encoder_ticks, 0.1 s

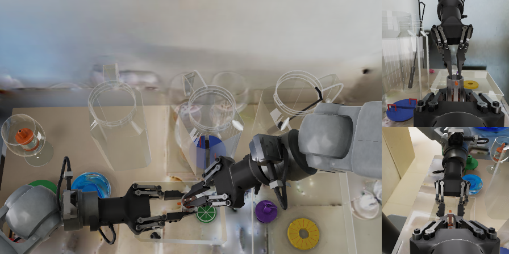R joints -106 -58 41 117 78 20 -30, 328 -37 133, -12 69 -72, 98 18 1, 15. L joints 51 -41 11 -108 -32 -1 43, 329 -39 99, 10 -98 -17, -100 -10 0, 31. Camera 115 -36 962, 40 -1 -92, -2 -100 0
838,1384,2514,3376,2937,2275,1701,15,2629,1581,2171,821,1681,2036,2533,31

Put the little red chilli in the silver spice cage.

876,1387,2500,3392,2934,2263,1694,15,2629,1581,2171,821,1681,2036,2533,18
